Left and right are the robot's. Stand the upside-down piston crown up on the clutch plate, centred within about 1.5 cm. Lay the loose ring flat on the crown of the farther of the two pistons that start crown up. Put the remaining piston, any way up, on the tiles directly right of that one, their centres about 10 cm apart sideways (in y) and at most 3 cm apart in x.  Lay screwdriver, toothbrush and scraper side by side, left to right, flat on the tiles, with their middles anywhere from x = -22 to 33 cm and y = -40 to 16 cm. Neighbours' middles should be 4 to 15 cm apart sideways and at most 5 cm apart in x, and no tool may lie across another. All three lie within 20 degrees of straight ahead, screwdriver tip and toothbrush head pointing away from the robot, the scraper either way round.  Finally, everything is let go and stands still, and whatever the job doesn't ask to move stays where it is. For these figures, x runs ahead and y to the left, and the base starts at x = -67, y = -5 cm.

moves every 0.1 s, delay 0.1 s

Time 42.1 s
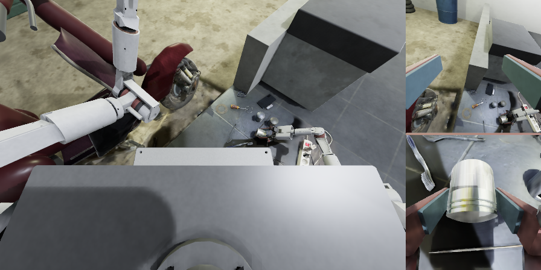C568 R602728345434571524534500594059e639639245 L518547404557544570582482445078e443589320 E500568

R501494499
hold
hold
hold
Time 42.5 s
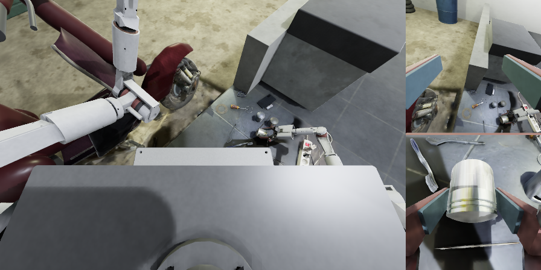C568 R603726345434571524534500594059e640638245 L518547404557544570582482445078e443589321 E500568

hold
R494500503501497499490e499501504
R481499508504489493490e495502512
R466497516508480486490e490502522
R455492526513473482490e486502531
R453487535517469478490e484501538
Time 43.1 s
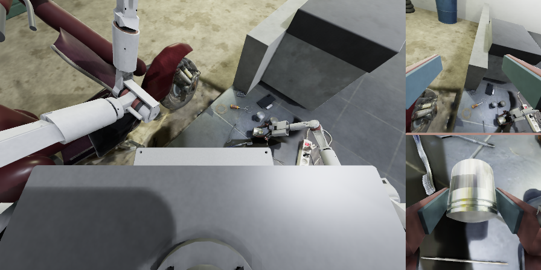C568 R593726349441579517513489599059e638639251 L518547404557544570582482445078e443589320 E500568

R455480542519468476490e483498540
R459473546520470476490e484496540
R465469545520474478490e486495535
R473471536517480483490e489495527
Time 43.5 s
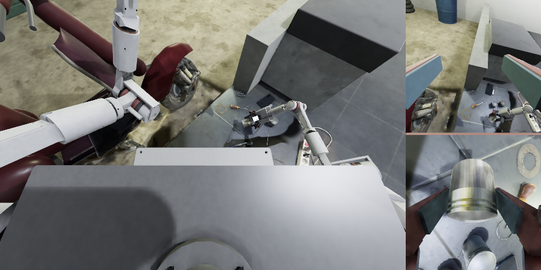C568 R576717365464591518462468587059e631638266 L518547404557544570582482445078e443589320 E500568

R483480523510489490490e493497516
R493492509504496496490e497499507
R498499502
hold
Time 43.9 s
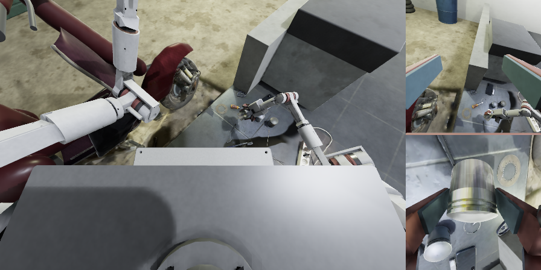C568 R570711373472593526445463575059e628637272 L518547404557544570582482445078e443589320 E500568

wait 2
R497503504502497498490e498500502
R491512514508491493490e491501506
R482521526514482487490e483502510
R473524535520474481490e476502515
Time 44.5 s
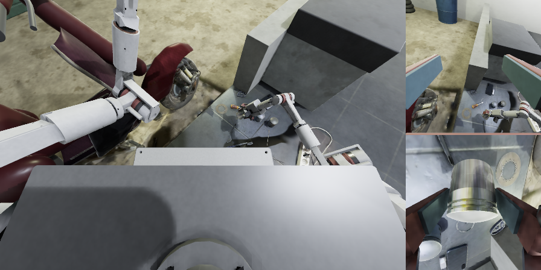C568 R568714378477592532435461565059e626637274 L518547404557544570582482445078e443589320 E500568

R463520542524468477490e473501518
R455513541526464475490e471499519
R449504538526463475490e471499518
R449499530523466476490e473498516
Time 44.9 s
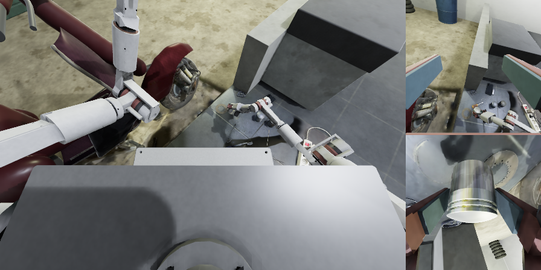C568 R552722395486582556404476511059e616637280 L518547404557544570582482445078e443589320 E500568

R455495521518473481490e479497513
R471496512511483489490e487498508
R488498504504494496490e495500502
R498500500
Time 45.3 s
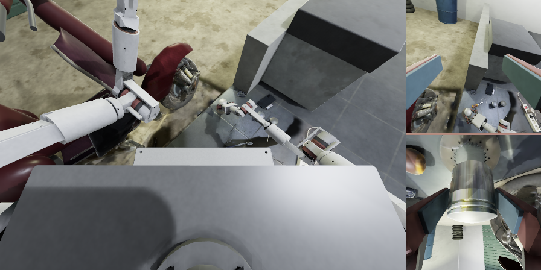C568 R537720402482571568403499475059e608637285 L518547404557544570582482445078e443589320 E500568

hold
hold
hold
R499505501e498500501
R498512503e493500503
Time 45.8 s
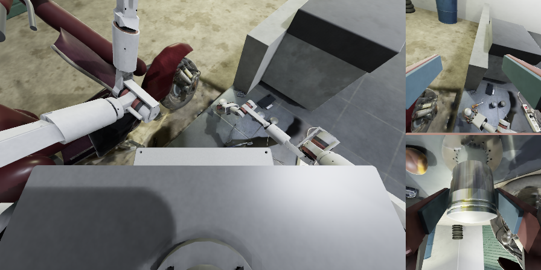C568 R537721403483571568403500475059e607637285 L518547404557544570582482445078e443589320 E500568

R497513503e491500503
R498507502e495500501
hold
hold
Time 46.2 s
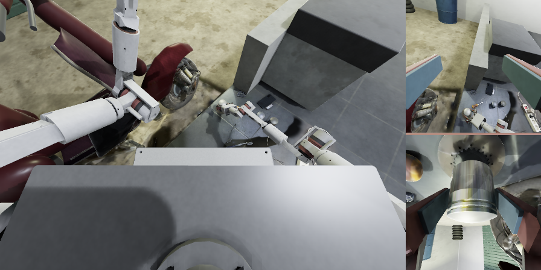C568 R537725404483571568403500476059e605637286 L518547404557544570582482445078e443589320 E500568

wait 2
R500505499
R501512498
R501515497
R501513497
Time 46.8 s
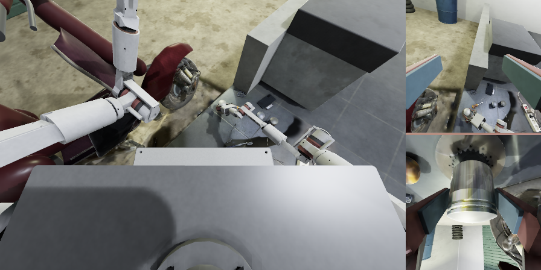C568 R537727404483571568403500475059e604637286 L518547404557544570582482445078e443589320 E500568

R500506498500500500520
R500502500500500500520
R500501500500500500518
R500500500500500500505
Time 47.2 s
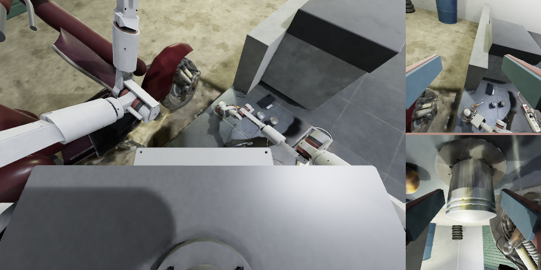C568 R537730403483571568403500475075e603637285 L518547404557544570582482445078e443589320 E500568

hold
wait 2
R501494500
R501488501
R501486502
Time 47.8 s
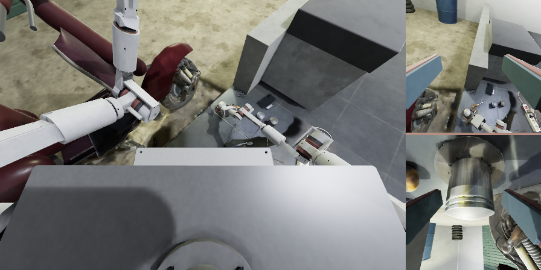C568 R536728403483571568403500475077e603637285 L518547404557544570582482445078e443589320 E500568

R501491501
R501491500
R501488500
R501486501
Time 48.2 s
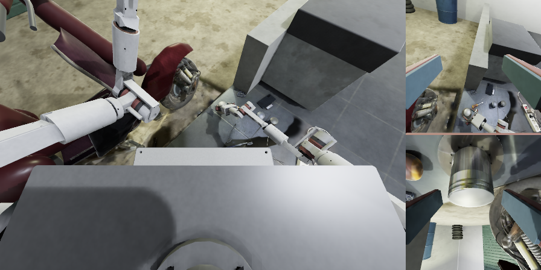C568 R537723403483571568403500475077e606637285 L518547404557544570582482445078e443589320 E500568

R502486501
R502488501
R501488501
R500487500
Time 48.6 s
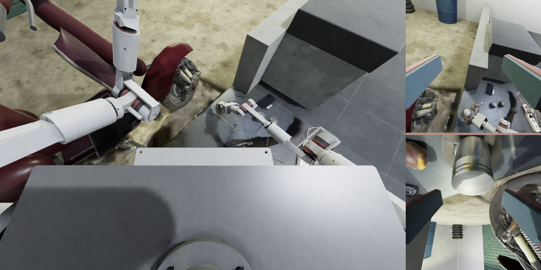C568 R537718403483571568403500475077e608636285 L518547404557544570582482445078e443589320 E500568

R500488500
R501494501
hold
hold
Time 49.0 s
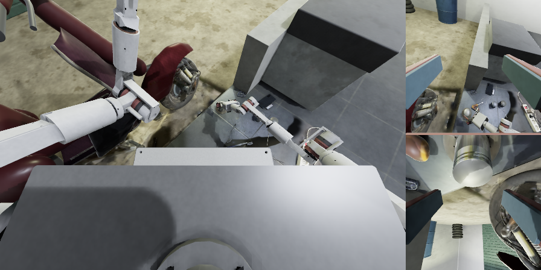C568 R537715403482571568403500475077e610636285 L518547404557544570582482445078e443589320 E500568

hold
R501501498499501501500e502500499
R504504494497504503500e503501498
R508508488494508506500e505502495
R511511481491511508500e507503493
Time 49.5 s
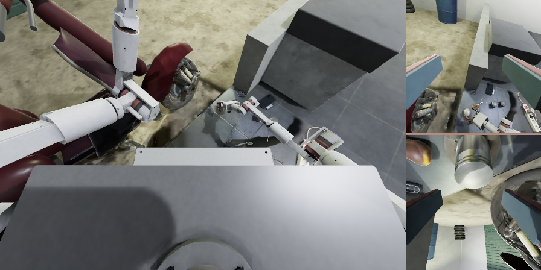C568 R538715402483573567402496480077e611636285 L518547404557544570582482445078e443589320 E500568

R514513475489515510500e509503491
R516514469487519511500e510504489
R517515463485521512500e511504488
R517514459484523512500e513504487
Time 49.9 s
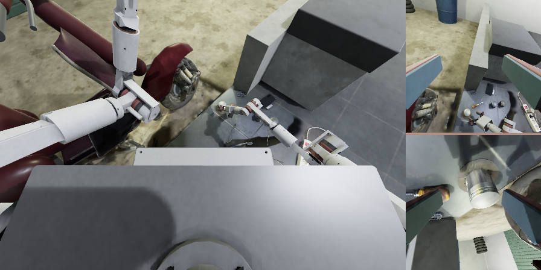C568 R544721390487582556402479507077e614637281 L518547404557544570582482445078e443589320 E500568

R519513455484525512500e514504486
R518511451483526511500e515504484
R519510448482526510500e515503484
R517507448483526509500e515503484
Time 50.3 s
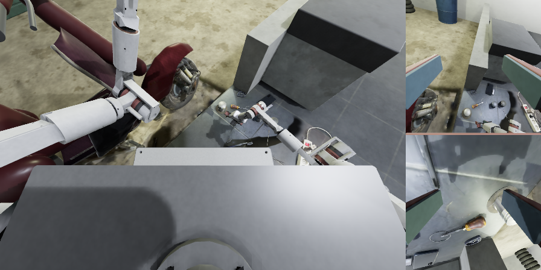C568 R552726370490592538418471549077e620639275 L518547404557544570582482445078e443589320 E500568

R517505447483526507500e515502484
R515502447484525506500e514502484
R514499450485523504500e513501485
R514497453486521503500e512501486
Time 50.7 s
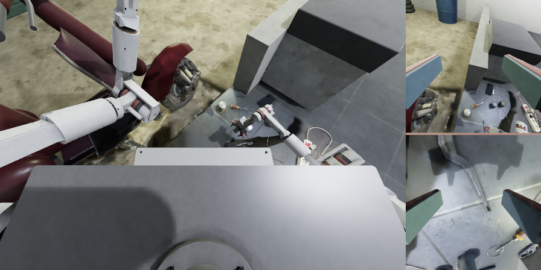C568 R559727347491598517447480583077e626640269 L518547404557544570582482445078e443589320 E500568

R512496458487519502500e511501488
R511496464489516501500e509500490
R508495472492512500500e507500492
R507496479494509500500e505500494
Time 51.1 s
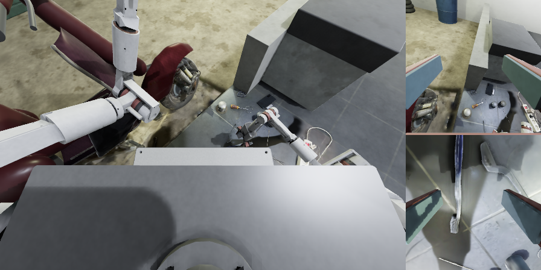C568 R564725331491600502472496596077e630640265 L518547404557544570582482445078e443589320 E500568

R504498488496505500500e503500496
R502500495e501500499
R500500499
hold
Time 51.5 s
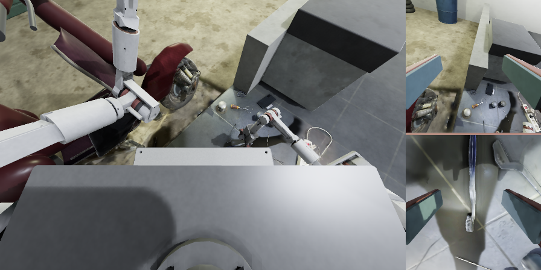C568 R565724326492600498478501598077e631640263 L518547404557544570582482445078e443589320 E500568

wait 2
R499506500500500500484
R499512501500500500484
R501510500500501500488
R500510500500500500482
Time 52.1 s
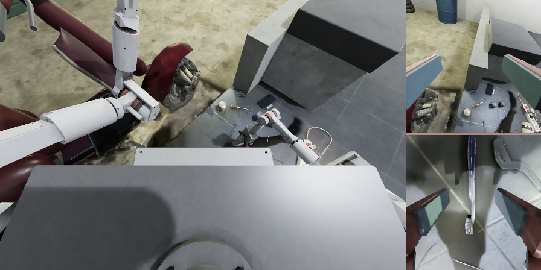C568 R565727326491600498479500598062e631640263 L518547404557544570582482445078e443589320 E500568

R500513500500500500483
R500511500500500500489
R500511499500500500495
R499512500
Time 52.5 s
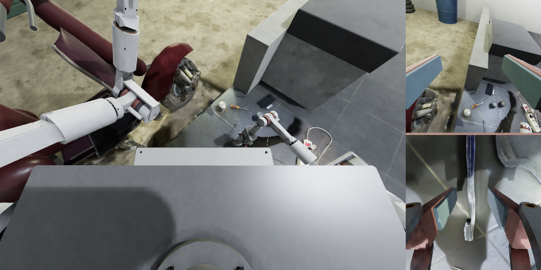C568 R565731327491600498479500598044e630640262 L518547404557544570582482445078e443589320 E500568

R500512499
R500509499
R500505499500500500460
R500502500500500500460
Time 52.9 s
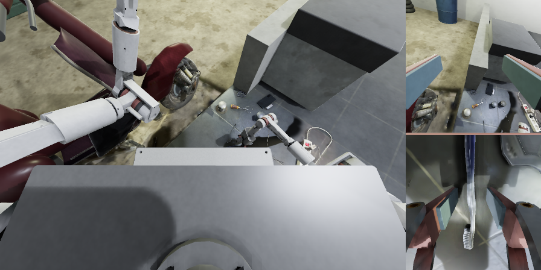C568 R565735326491600498479500598034e629641262 L518547404557544570582482445078e443589320 E500568

R500500500500500500472
R500500500500500500490
R500501500500500500490
R500500500500500500490
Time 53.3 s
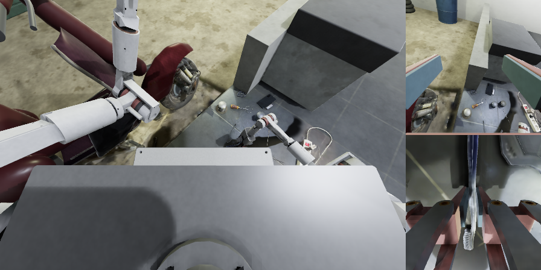C568 R565736327491600498479500598011e629641262 L518547404557544570582482445078e443589320 E500568

R500494500
R501488501
R501486501
R501489501
R501489501
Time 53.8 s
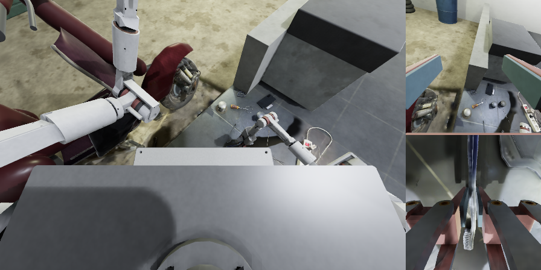C568 R565732326491600497479501598011e630641262 L518547404557544570582482445078e443589320 E500568

R501487501
R500486501
R500492501
R500498501
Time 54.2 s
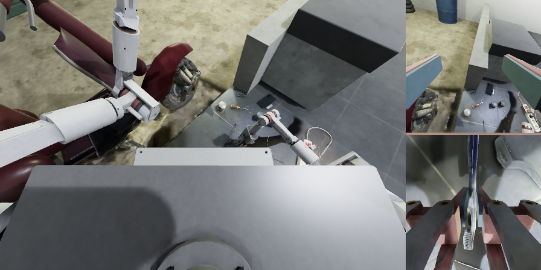C568 R565727326491600498479501598011e631640262 L518547404557544570582482445078e443589320 E500568

hold
hold
R499500502500498500490e498500503
R494502506500495500490e493500509
R488504511499490500490e488500516
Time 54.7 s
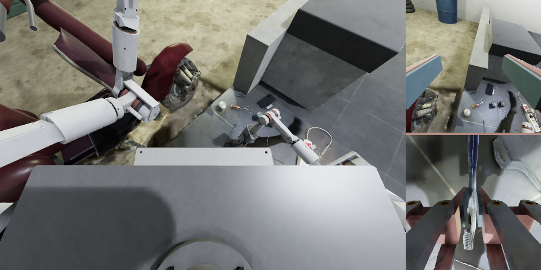C568 R565727327491600498477500597011e630640264 L518547404557544570582482445078e443589320 E500568

R482506516499486501490e482499522
R478506521500483501490e478498526
R476505523500480501490e475496530
R473504526500478501490e472494533
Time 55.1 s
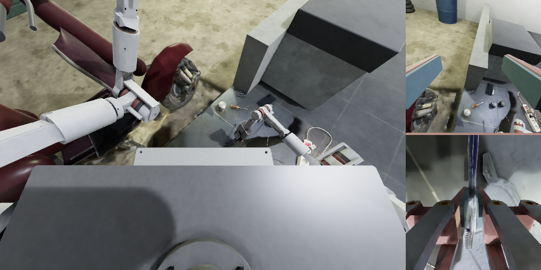C568 R558729334491599494455501589011e623639273 L518547404557544570582482445078e443589320 E500568

R474502528500477500490e470491534
R475500528501477500490e470489534
R477498528501478500490e471488531
R480497526501479500490e472487528
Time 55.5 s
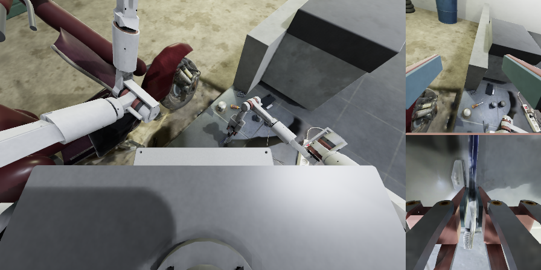C568 R547730345493599492427500569011e611635286 L518547404557544570582482445078e443589320 E500568

R483496524501481500490e475487525
R487496520501485499490e479488521
R491496516501489499490e483490515
R495497510500493499490e490494509
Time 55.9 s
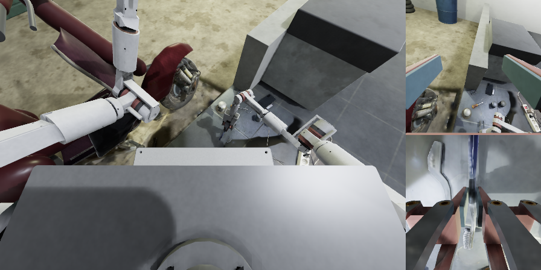C568 R541729353496600492412500548011e602631295 L518547404557544570582482445078e443589320 E500568

R498499503e496497504
hold
hold
hold
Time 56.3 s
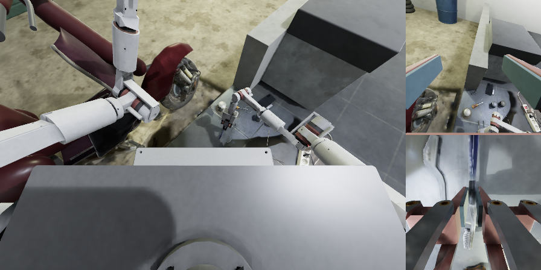C568 R540728355497600492410501544011e599629297 L518547404557544570582482445078e443589320 E500568

hold
R499506500
R498512500
R498513499
R499512499
R500512499e491506493
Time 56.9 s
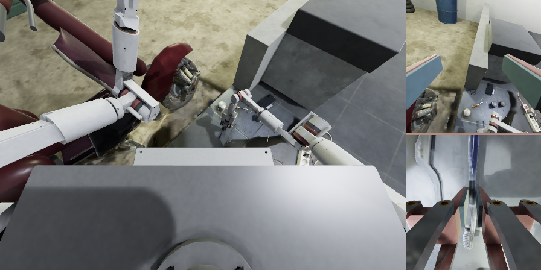C568 R540732356496600492410500544011e597629297 L518547404557544570582482445078e443589320 E500568

R500510499e491506492
R497505497500501501530
R499502499500500501530
R500501499500500500525
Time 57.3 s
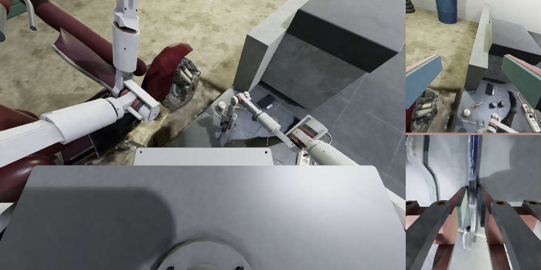C568 R539735355496600492410500544024e594631295 L518547404557544570582482445078e443589320 E500568

R500500500500500500507
hold
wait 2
R501494501
R501488501
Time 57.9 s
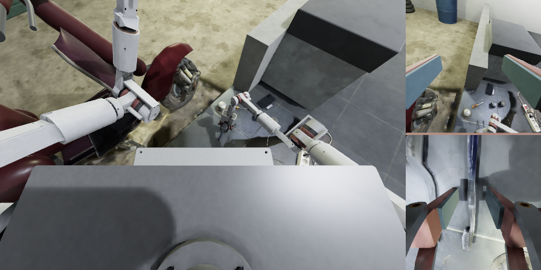C568 R539735355496600492410500544039e595631295 L518547404557544570582482445078e443589320 E500568

R502486502
R502487502
R502489501500501500520
R501490501500500500520
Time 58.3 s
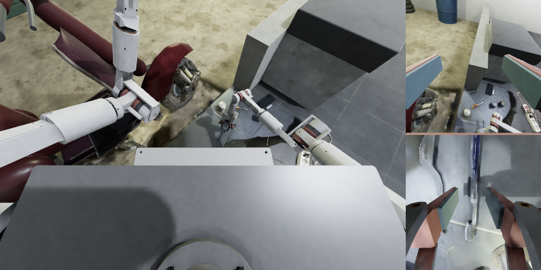C568 R540730355496600492410500544042e597631295 L518547404557544570582482445078e443589320 E500568

R500491501500500500532
R500491501500500500522
R500495500500500500514
hold
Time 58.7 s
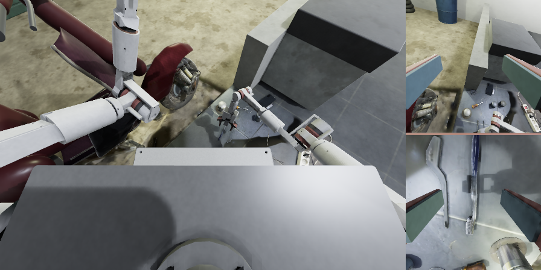C568 R540727355496600492410500544076e599630296 L518547404557544570582482445078e443589320 E500568

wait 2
B503496505
B506492510
B510489512
B512486515
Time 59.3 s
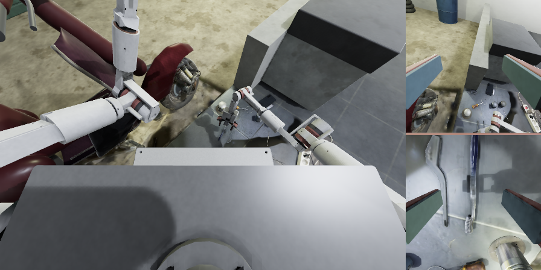C568 R540726356496600492410500543077e599630297 L517547404556544570582482446078e443589321 E500568

B512486516
B512485517
B512485517
B512485517
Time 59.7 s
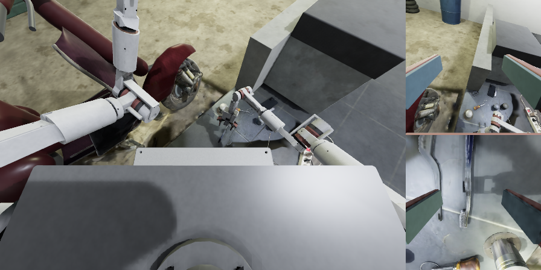C568 R540726355496600492410500544077e599630295 L518547404557544570581482445078e443589320 E500568

B513485517
B513486517
B512486517
B512486517
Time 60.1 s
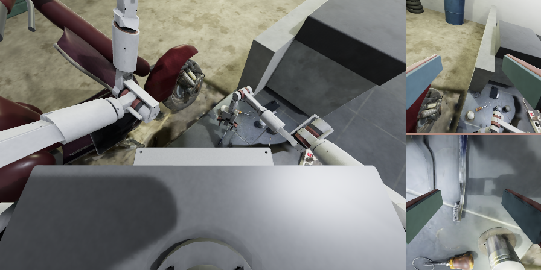C568 R541725356496600492410500544077e599629297 L518546405557544570582482445078e443588322 E500568

B512485517
B512485517
B509489512
B506493508
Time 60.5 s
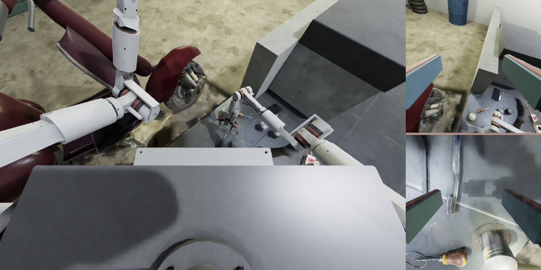C568 R539727353496600492410500544077e597631293 L517547402557544570581482445078e442589319 E500568

hold
hold
hold
hold
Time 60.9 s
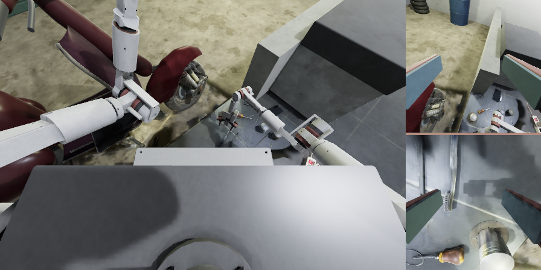C568 R540728354496600492410500544077e599632295 L518549403557544570581482445078e443591320 E500568

hold
R504499502500504500500e503501499
R514497507500516501500e512502497
R527495513500528502500e522503494
R538492517500534503500e528503492
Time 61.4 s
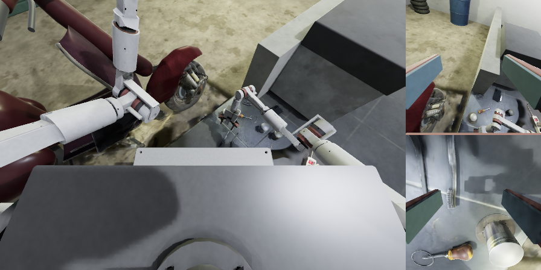C568 R544727357494600492419499559077e602632294 L518549403557544570581482445078e443591320 E500568

R541490519500535503500e528502491
R537491516499531502500e524501492
R525494510499519502500e515500495
R510498504500507501500e507501497
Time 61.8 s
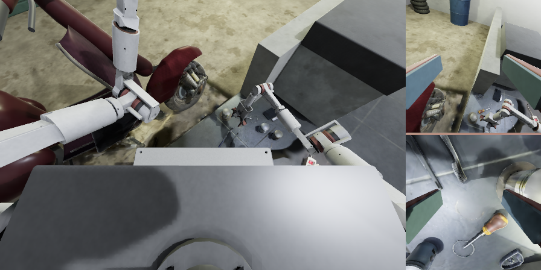C568 R560723364488599496455498589077e612633291 L518549403557544570581482445078e443591320 E500568

R502500500
hold
hold
hold
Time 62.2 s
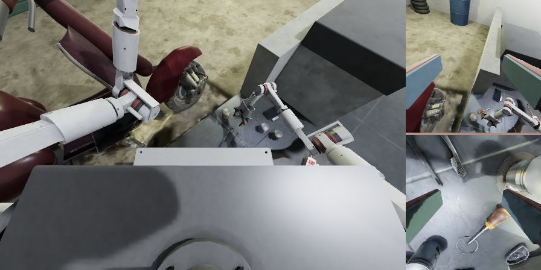C568 R561723365487599497459497591077e613633291 L518549403557544570581482445078e443591320 E500568

R503502508500506500500e499499502
R511505526500520502500e495495509
R519508541499534504500e492491514
R523510545498541505500e489488518
R520510537497537505500e490488517
